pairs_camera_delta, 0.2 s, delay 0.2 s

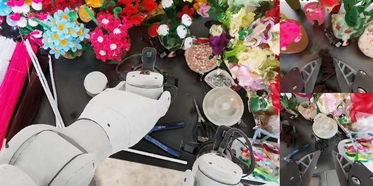R 170 123 977, 17 -20 96, 94 34 -9, 35. L 23 -55 1095, 9 -27 96, 99 11 -6, 30. Camera 1059, 0 -26 -97

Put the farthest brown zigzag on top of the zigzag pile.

R: position x=+0 y=+0 z=+0 grip=+1 | L: position x=-1 y=+4 z=-24 rotation rx=+0.4 ry=-0.1 rz=+0.0 grip=-7
